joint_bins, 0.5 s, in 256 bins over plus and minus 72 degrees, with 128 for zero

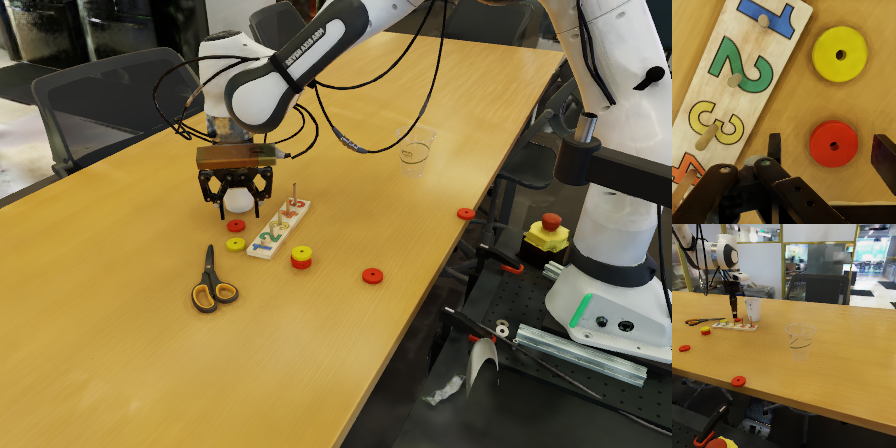R joints 3 34 14 -99 -9 132 70, 649 175 39, -1 3 -100, 77 63 1, 64. Camera 29 830 587, 43 -72 -54, -86 -52 0

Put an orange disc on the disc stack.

128 130 128 128 128 130 128 185
